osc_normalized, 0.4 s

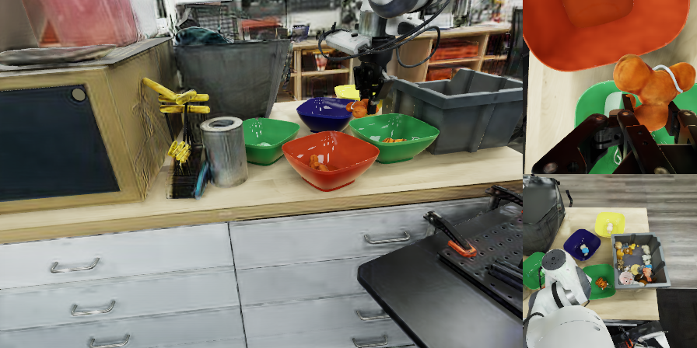R 478 34 159, 7 -1 -100, 98 -18 7, 31. Camera -97 576 402, 81 -33 -49, -42 -91 -7

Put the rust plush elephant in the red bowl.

[-0.072, 0.256, -0.148, 0.001, 0.054, 0.091, 1.00]
